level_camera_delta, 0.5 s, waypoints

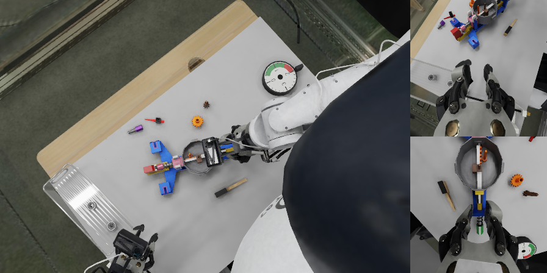R 63 1005 152, -43 90 -9, -23 -1 97, 27. L -146 976 -68, 35 58 73, 89 4 -45, 26. Camera 1082, 0 98 18, 100 0 0

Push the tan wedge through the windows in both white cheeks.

R569467526479442527499 L618535566461540539505
